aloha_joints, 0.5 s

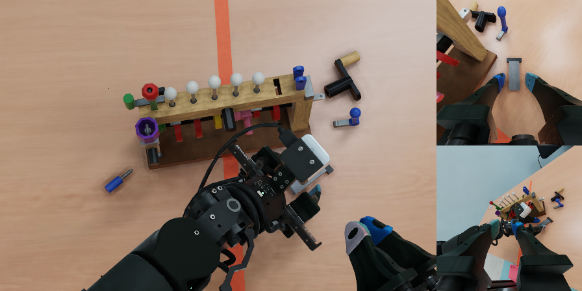R joints -56 41 -12 113 53 20 29, 159 -128 217, 88 46 -15, 25 -70 -67, 20. L joints -16 1 52 48 -7 -9 13, 265 -101 20, 40 -60 -69, -83 -56 1, 35. Camera 40 25 918, 30 -2 -95, -6 -100 0
[-0.283, 0.022, 0.904, 0.843, -0.128, -0.164, 0.228, 0.37, -0.983, 0.718, -0.204, 1.966, 0.925, 0.351, 0.514, 0.21]

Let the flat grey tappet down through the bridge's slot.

[-0.299, 0.031, 0.917, 0.782, -0.134, -0.157, 0.192, 0.38, -0.983, 0.718, -0.204, 1.966, 0.925, 0.351, 0.514, 0.21]
